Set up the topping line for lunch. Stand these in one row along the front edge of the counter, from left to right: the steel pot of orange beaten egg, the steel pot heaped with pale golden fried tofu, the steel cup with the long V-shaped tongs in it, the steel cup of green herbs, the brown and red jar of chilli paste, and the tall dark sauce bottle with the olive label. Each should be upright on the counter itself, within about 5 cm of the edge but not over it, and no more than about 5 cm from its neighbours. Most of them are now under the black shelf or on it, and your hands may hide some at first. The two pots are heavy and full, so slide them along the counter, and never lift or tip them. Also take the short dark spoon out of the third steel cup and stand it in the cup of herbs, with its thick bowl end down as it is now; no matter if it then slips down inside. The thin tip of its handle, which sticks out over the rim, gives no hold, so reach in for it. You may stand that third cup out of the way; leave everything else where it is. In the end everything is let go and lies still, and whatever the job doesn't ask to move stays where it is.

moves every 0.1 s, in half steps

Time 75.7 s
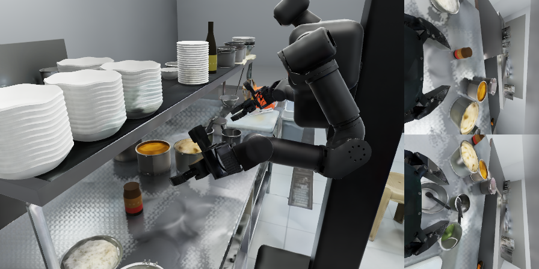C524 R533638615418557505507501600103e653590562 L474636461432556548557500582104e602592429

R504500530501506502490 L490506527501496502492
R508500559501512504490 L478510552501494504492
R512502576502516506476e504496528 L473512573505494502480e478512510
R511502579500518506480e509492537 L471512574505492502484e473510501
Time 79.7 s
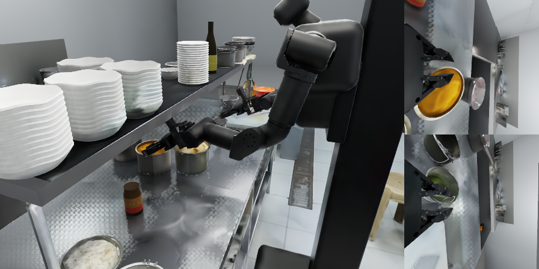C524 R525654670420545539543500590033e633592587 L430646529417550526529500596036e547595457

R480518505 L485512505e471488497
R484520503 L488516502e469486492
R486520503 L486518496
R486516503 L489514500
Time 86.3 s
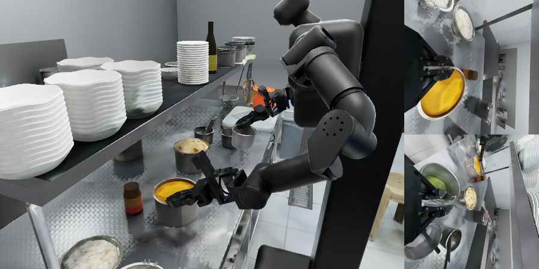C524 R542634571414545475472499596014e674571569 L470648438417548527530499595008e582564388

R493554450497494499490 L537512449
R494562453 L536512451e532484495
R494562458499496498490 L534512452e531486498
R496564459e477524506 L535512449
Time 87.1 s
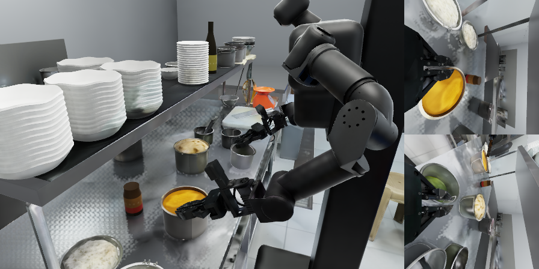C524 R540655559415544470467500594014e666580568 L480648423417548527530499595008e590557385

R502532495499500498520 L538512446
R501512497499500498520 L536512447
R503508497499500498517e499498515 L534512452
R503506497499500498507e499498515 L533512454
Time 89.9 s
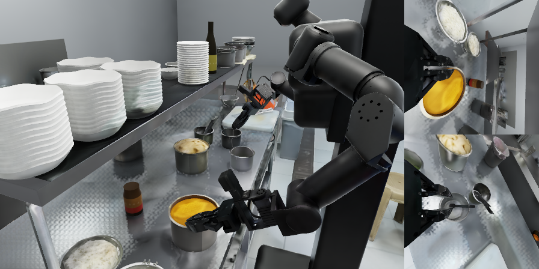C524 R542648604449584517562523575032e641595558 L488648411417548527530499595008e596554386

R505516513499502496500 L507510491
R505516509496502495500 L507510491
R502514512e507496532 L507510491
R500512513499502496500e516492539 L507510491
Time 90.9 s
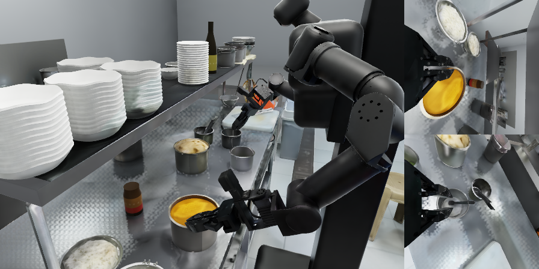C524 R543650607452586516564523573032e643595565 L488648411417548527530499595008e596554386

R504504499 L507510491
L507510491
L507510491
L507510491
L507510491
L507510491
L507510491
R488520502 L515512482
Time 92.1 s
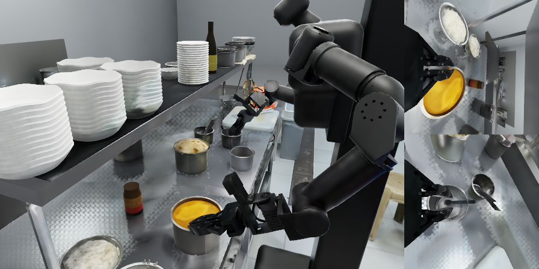C524 R538662608452586516565522573032e643594571 L490648408416548527530499595009e598554386

R475544502 L519516483496498495527
R474538505 L515516488498498494523
R474536505e485500529 L511510496499500496510
R482520504498500501469e495494529 L514478497
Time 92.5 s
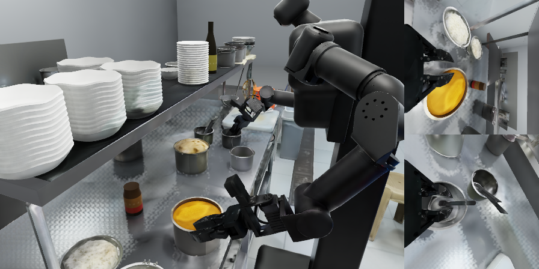C524 R534669609452586516565523573028e640594575 L492649406417550525529500596033e598552386

R494508502500500500469 L518448498
R496498501501500502478 L518444526498512501500
R498498501500500500481 L517458555496522501500
R498498501500500500481 L515466560496522501500
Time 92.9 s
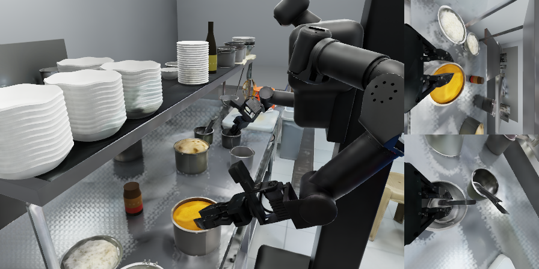C524 R534670609452586516565523573021e640593577 L496640412419550531537502593034e600543383

R502480499500500500481e510492518 L508476565494524502500e501484496
R504460499e515490518 L508490571492526503500e495494498
R504454501 L504490571495524504500
R506442498 L502490571496524501500
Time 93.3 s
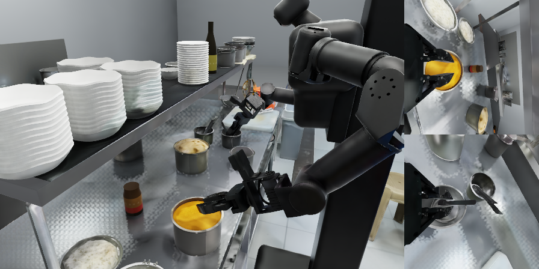C524 R534663608453587515565523573021e642592579 L498638425425552542552507585034e598541382

R508430499 L504490573494526502500
R508422499 L505490575495526504500
R505450502 L502492548499516503500e491504499
R503460503e509492514 L503494552499518503500e491506499
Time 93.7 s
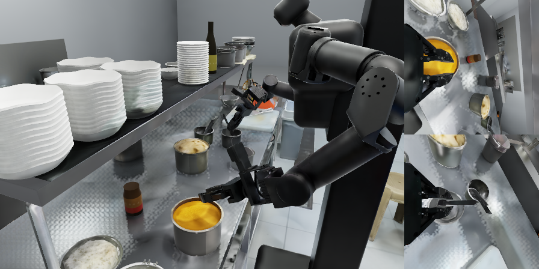C524 R536651608452587515565523573021e643592579 L500638436431552550564510576034e594541381

R506458498e510490516 L504492566495524504500
R505454502 L501488576495526504500
R503474501 L501488576496526506500
R501490502 L505488579496528506500
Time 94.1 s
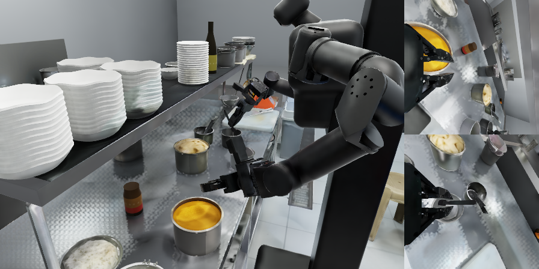C524 R537645608452586515565523573021e644591581 L501637449440554559576514564034e589541380

L506488576498526505500
L504488577498526505495e468512499
Re506494511 L505490579496528506495e464514500
Re506494511 L502486578498526505500
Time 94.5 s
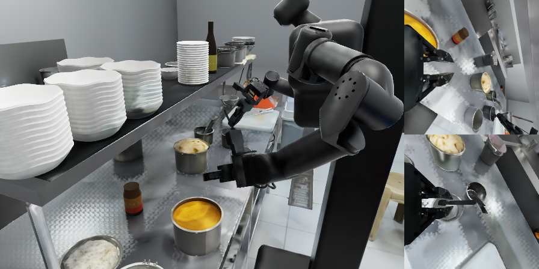C524 R537645608452586516565523573021e645590581 L503637463450555567585518549031e581543379

L502486578498528505500
L507488580496530508500
L504486577496528508500
L504488577498526507500
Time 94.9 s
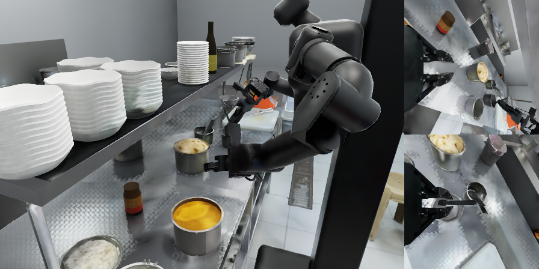C524 R537645608452586516565523573021e645590581 L505636477461555574592522532030e570544380

L503486580498528507500e438514511
L504486577498528507500e445516513
L498482579499524509500
L497486582499524509500
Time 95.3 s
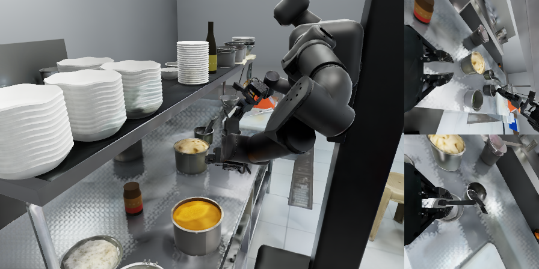C524 R537645608452586516565523573021e645590582 L508637491473557578596525515030e561548382

L494482585501524510500
L488482587503520509500
L490484586503516509500
L490484586503516508500
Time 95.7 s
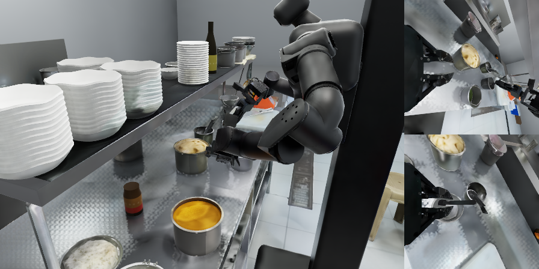C524 R537645608452586516565523573021e645590582 L509637506482557580596528501030e560561388

L492488586503514508500
L490490586503512508500
L495496582502512506500
L493496581505510507500
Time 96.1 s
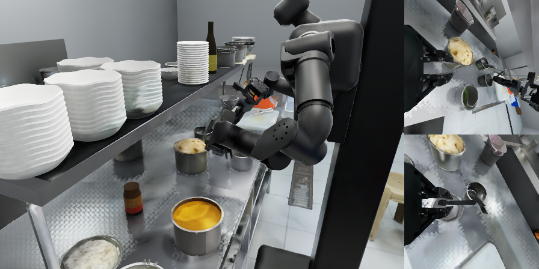C524 R537645608452586516565523573021e645590582 L509638521487557581595532492030e558574397

L493496575505508507500
L495498563501506504500
L495496553501506504500
L495494534
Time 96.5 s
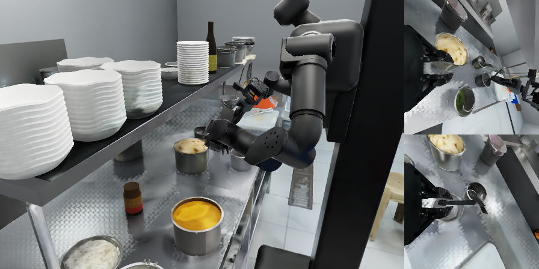C524 R537645608452586516565523573021e645590582 L509639532489556582593534489030e556581405

L496496525
L496498525501504502500
L499496526
L495494523501504504500e500514519
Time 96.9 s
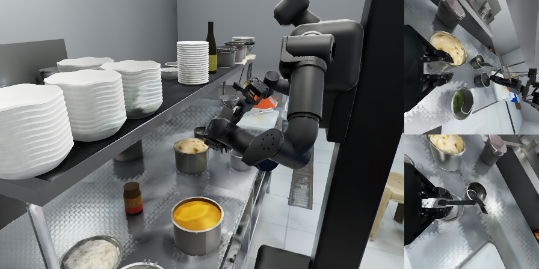C524 R537645608452586516565523573021e645590582 L509640536491556582593534487030e555583409

L498496520
L498496518
L498496518
L498498518501502502500
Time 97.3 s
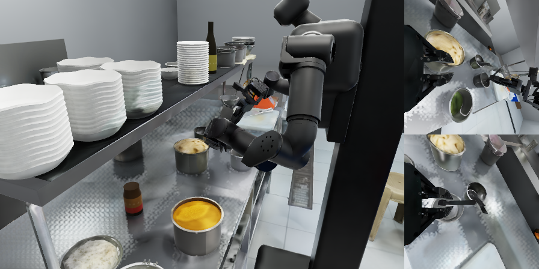C524 R537645608452586516565523573021e645590582 L509640539491556582593535486030e555585411

L498496511
L496494506
L497494503
L497494503
L499494503
L499492503
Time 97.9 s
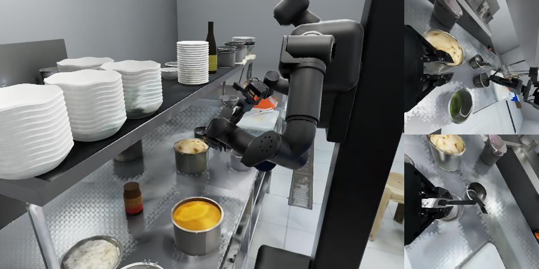C524 R537645608452586516565523573021e645590582 L509641539491556582592535486030e555586412

L499494503
L499496503
hold
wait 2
R503498478504494499490 L497508516
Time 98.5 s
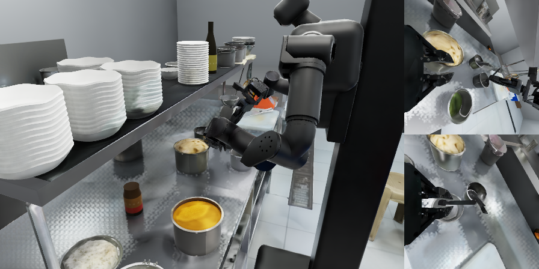C524 R537644607452586516564522573021e645590581 L508640540491556582592536486030e555586413

R507496453506488498490 L494518532
R508498432506484498490 L492524532500502500494
R511500424506484498490 L492522526500502500494
R510498433503486497490 L491520518500500500495
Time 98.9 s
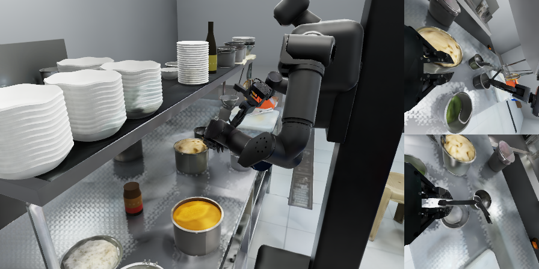C524 R539644596452586515557518580021e648589579 L507644546492556583592536485026e553589418

R512498432503484497490 L494518513500500500494
R509496429506484498490 L491520505500500500495
R509498431504484499490 L492518501
R509498431504484499490e512494498 L496512499499498498490
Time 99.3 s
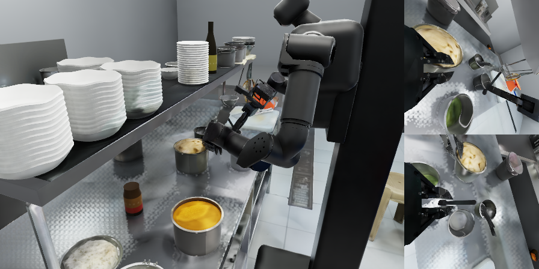C524 R540643583452586513549514586021e650589576 L506646547492555583592537485020e553590420

R511498428506484498490 L497510499497498499491
R510498433505486496490 L499510498497498499493
R510498433503486497490 L499510496
R509498429506484498490 L496510495
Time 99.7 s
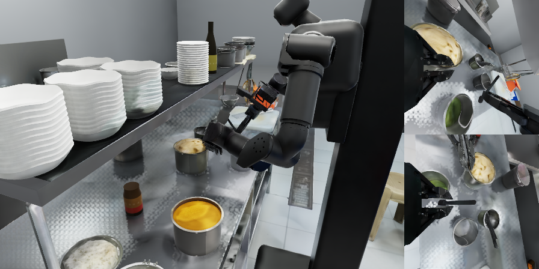C524 R543643570452587513540509591021e651589575 L506647547492555583592536485013e553590421

R510496433504484499490 L496510495
R510498433504486499490 L496508495
R508498444506488498490 L498508494
R507498442502488499490e497502499 L499506496
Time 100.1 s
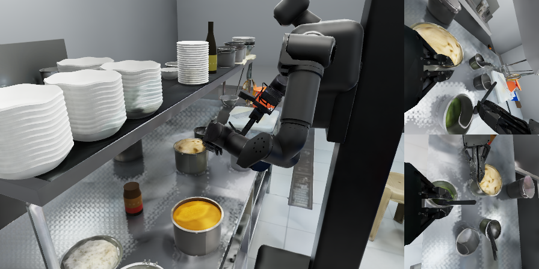C524 R545642558452587511532505595021e651589572 L506647547492555583592536485013e553590421

R504496458502490499490e498500505 L499506496
R504498475502494499490 L499506496
R500498481503494501490 L499504496500500500488
R500498481 L499502498500500500488
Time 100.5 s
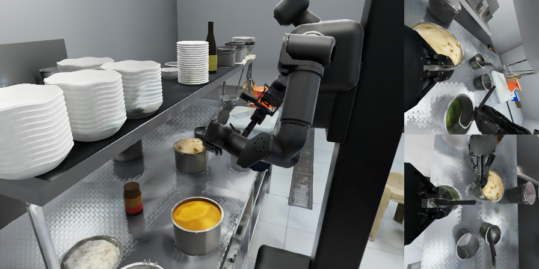C524 R546642553452587511528504596021e651589573 L506648547492555583592536485013e553590421

R501498478500496500490 L499502498500500500489
R500498483500496500490
R499498485 L499500498
R499498485502496499490
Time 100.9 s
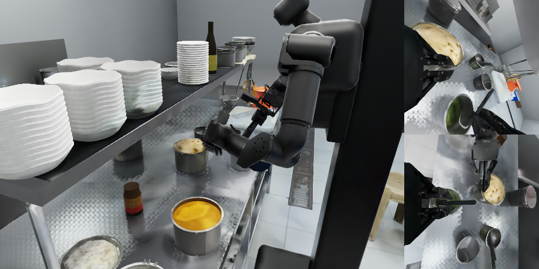C524 R546642550452587510525503597021e651590572 L506648547492555583592536485013e553590421

R501498485
R499498490e495500510 L499498498
R499498496e496500514
hold
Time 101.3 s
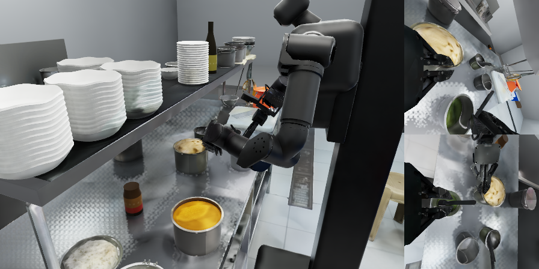C524 R546642548452587509524503597021e650590573 L506648547492555583592536485013e553590420

hold
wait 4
R494524502 L512498485500502500490
R491548503 L523498469500504500490
R490566501502498499490 L529498462
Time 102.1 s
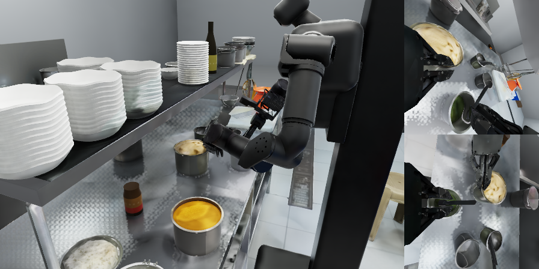C524 R545648549452587510525503597021e649590574 L507648543492556582592536484012e554588417

R488572502 L532498463500506500490
R489560500 L530498472500506500490
R490554501 L533500467501506497490
R485552501 L535500462501508497490
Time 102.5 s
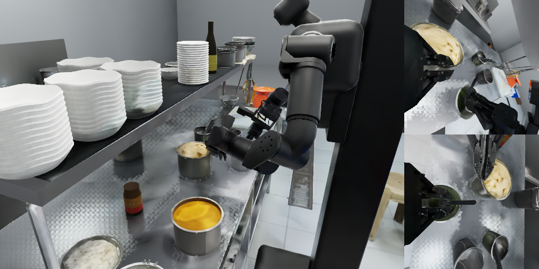C524 R542660549452587510524502597021e647591576 L512647535494556583591536482012e555585410

R488546502 L537500455502508499490
R490536501 L536500451500506500490
R493518498498500501514 L535500449499506498490
R497506499498500501508 L536500451501508497490
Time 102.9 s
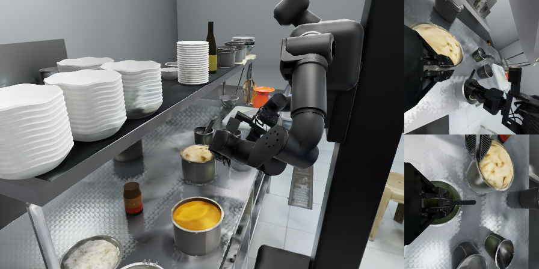C524 R540666549452587510524502597024e645591576 L517647526497556583590537478012e557578402

R497500499500500500506 L533500450501508497490
L531502451499506498490
R508474497 L529502450500506500490
R518448496 L531502449500508500490
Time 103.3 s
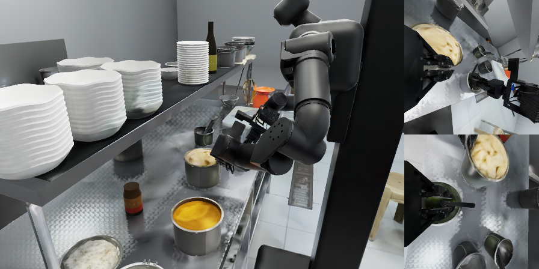C524 R541663549452587510524502597027e646591576 L521647516500556583589537475011e557572396

R518428498 L526502455499506498490
R521428499e527490482 L522502460499504498490e508478480
R519426500e525492476 L519502464501504497490e509480484
R512454498 L516502479
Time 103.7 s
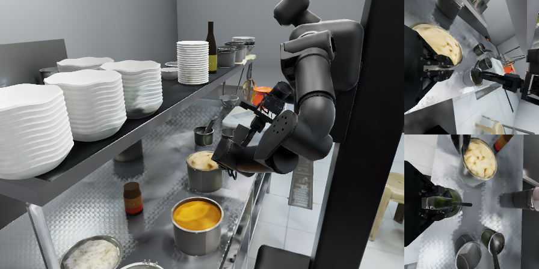C524 R545649548452587510524502597027e650590574 L524647508503556583589537472011e558566391

R492464524501504508500 L515502476499504498490
R482462545504506511500 L518502468
R479458550505506513500 L519502464499504498490
R472474552505506513500 L517502464499506498490
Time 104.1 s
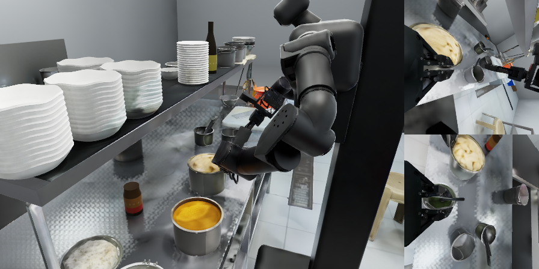C524 R541642556446583513527502596027e652588577 L526647502505556583588536470011e557562389

R464488559505508513500 L517502464
R463496562507508513500 L515502465500504500490
R461496563507508514500 L516504462501504497490
R461496563507508514500 L516504460501504497490
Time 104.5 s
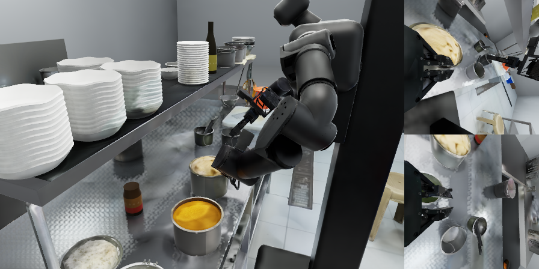C524 R533641568439576519532502595027e652587581 L528647495507555583587537468011e556557387

R464496561507506513500 L515504463499504498490
R463496562507506513500 L515504463
R459496565507508513500e489506500 L514502461499504498490
R460498561507508513500e487510494 L514504461499506498490
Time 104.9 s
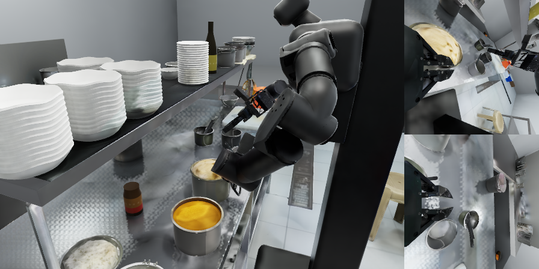C524 R526640580433570525536501593027e650587583 L530647488509556583587536466011e555553385

R456500556506510511500 L512504462
R452506555506510511500 L511504460500504500490
R451504553506508511500 L511504460
R451512547505508507500 L511504460499504498490
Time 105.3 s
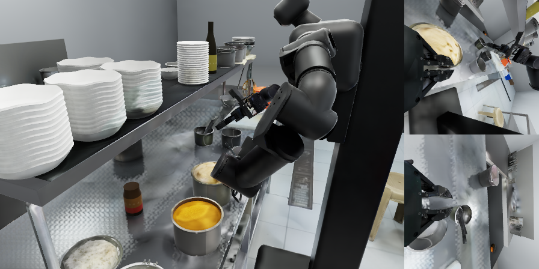C524 R517641591430564533542499591027e645590583 L531647481511555583586537464011e554550384

R444516545503508508500 L513504459499506498490
R442514540503506508500 L512504462
R445518536503506503500 L510504462497504499491
R447518531501506504500 L511504464
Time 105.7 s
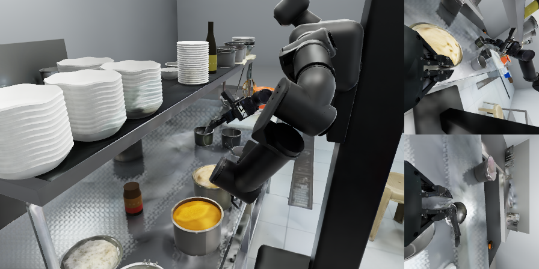C524 R506645599429560537546499589027e636593582 L532647474513556582585537462011e553548384

R452514526501506504500 L510504469499504498490
R462514520 L510504473
R476506511 L507504485
R482506510501502502500 L508504487
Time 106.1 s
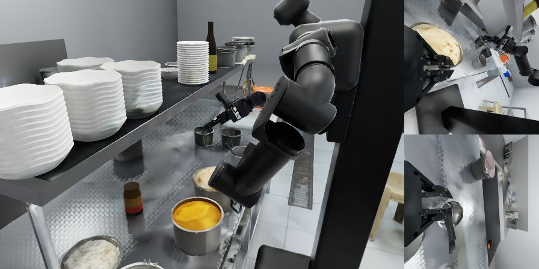C524 R500647603430559539548499588027e629595582 L532647469514555582585537461011e552547384

R482506509 L509504482500502500491
R481508507498504501500 L509504482
R484504508 L507504485
R486504507 L508504487499504498490
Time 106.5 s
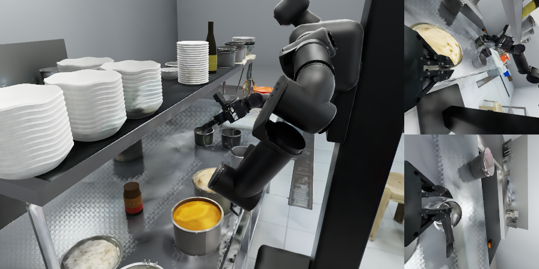C524 R497649604430559540550500587027e626596581 L532647467514555582584537460011e552546384

R486504509503502501500 L508504487
R486504507 L508504487
R488506502 L507504489
R492502501 L508504493
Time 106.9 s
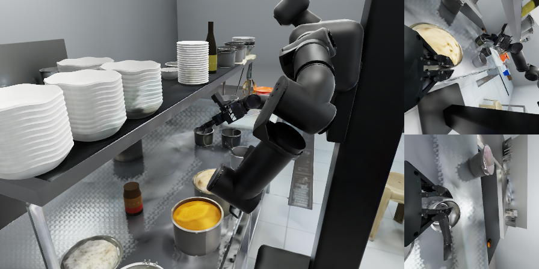C524 R495650606430558542551499586027e624596581 L532647465515555582584537459011e552546384

L507504495
L508504497
L508504497
L508504497
L508504497
L508504497
L508504497
L508504497
L508504497
L508504497
L508504497
L508504497
R493512505 L510504509
R484524510 L513504519
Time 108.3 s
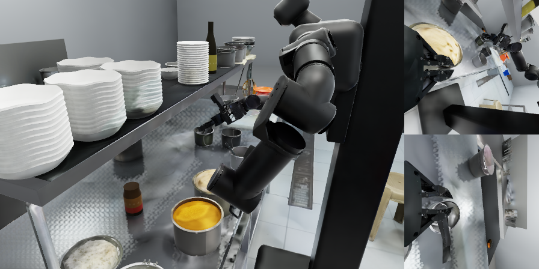C524 R493651606430558541550499586027e623596581 L532647465515555582584537459011e552546384

R481534511 L516502526
R500500500 L500500500
R500500500 L500500500
R497500503 L499502498
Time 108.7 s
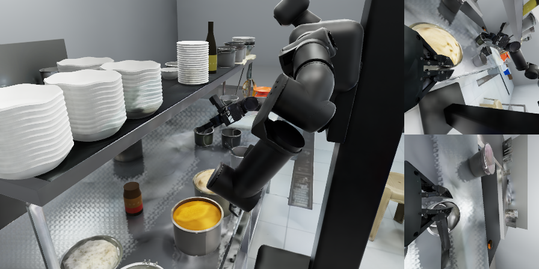C524 R492653607430558541550499586027e621597581 L533647465516556581584536459011e552546384

R499506504
hold
hold
hold
R492510503
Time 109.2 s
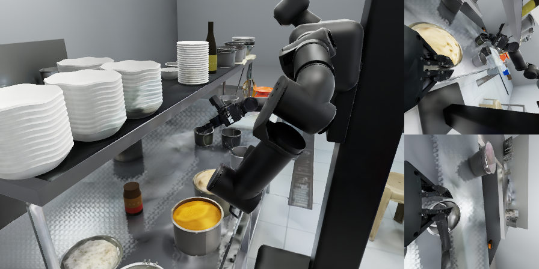C524 R492654607430558541551499586027e620597581 L533647465516555582584536459011e552546384

R485522505
R486530507498500501500
R487528507
R493518505500502500474
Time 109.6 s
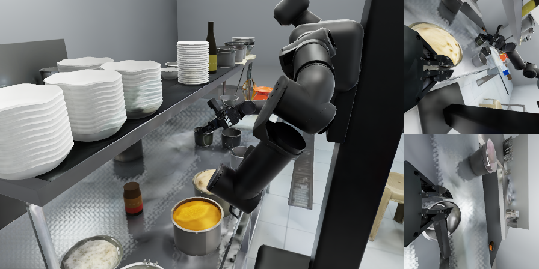C524 R489659608430558541551500586024e618597580 L533647465516555582584536459011e552546384

R498508501500500500474
R500500500500500500482e500496511
R501500504500500500492e500496513
R501500504502500499492
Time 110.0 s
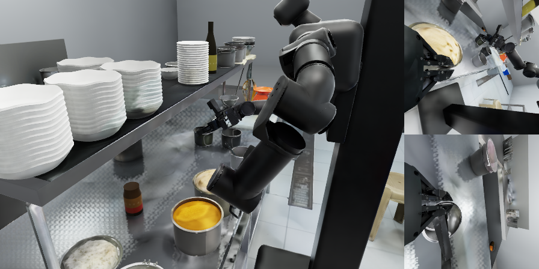C524 R489659608430558541550500586010e617597581 L533647465516555582584536459011e552546384

R501500504500500500492
R501486502
R501470502
R499458503
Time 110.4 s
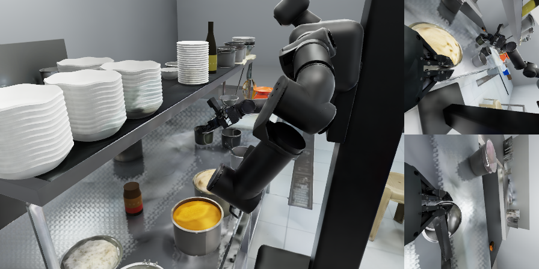C524 R489656608430559541550501586010e618596582 L533647465516555582584536459011e552546384

R499456503
R499474503
R499488503
hold
